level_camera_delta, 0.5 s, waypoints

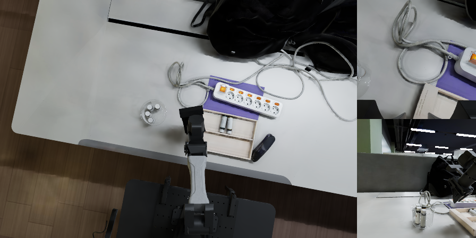R 49 1400 91, -6 76 65, 99 -6 16, 33. Camera 1508, -1 100 7, 100 1 0

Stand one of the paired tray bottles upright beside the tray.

R619516430513545499499
